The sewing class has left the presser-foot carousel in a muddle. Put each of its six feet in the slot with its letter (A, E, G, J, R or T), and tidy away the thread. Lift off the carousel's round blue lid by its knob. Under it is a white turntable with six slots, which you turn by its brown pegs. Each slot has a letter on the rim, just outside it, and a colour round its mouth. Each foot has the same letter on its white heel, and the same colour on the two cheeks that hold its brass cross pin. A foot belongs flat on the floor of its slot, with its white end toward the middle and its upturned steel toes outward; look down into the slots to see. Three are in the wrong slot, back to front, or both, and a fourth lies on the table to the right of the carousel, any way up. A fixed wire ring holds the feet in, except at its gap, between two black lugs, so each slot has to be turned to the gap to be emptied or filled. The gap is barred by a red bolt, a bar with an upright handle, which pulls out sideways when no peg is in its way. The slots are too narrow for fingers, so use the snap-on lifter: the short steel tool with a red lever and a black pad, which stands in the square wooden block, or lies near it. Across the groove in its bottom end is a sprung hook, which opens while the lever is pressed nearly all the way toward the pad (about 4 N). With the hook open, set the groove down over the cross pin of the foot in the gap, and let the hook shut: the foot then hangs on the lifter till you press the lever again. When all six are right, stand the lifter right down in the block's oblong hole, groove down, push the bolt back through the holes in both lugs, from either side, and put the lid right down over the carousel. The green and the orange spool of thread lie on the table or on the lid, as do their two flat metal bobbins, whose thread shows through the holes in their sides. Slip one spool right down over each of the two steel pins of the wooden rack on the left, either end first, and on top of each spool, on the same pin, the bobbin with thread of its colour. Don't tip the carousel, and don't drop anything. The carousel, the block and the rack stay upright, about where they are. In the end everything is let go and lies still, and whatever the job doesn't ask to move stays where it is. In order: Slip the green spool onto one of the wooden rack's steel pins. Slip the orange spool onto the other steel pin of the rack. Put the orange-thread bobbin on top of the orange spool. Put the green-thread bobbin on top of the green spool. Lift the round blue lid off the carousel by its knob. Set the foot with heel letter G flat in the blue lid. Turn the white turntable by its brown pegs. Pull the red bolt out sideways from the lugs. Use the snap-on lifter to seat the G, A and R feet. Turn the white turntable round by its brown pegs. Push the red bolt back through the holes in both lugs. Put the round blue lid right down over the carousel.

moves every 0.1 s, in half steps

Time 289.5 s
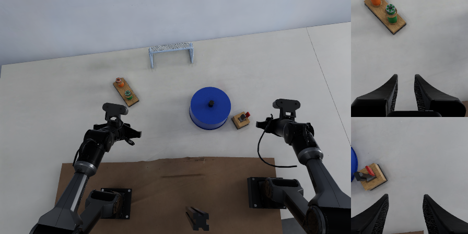C572 R591717313509588546598499483046 L446715308505587550599503486024

R504498500
hold
hold
hold
hold
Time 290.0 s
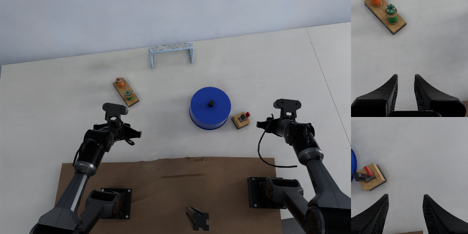C572 R591717313509588546598499482046 L446715308505587550599503486024

hold
hold
hold
hold
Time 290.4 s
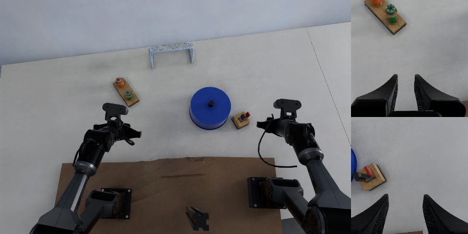C572 R591717313509588546598499482046 L446715308505587550599503486024

hold
hold
hold
hold
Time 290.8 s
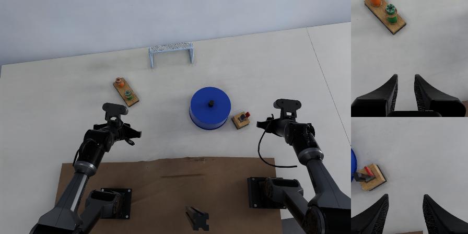C572 R591717313509588546598499482046 L446715308505587550599503486024

hold
hold
hold
hold
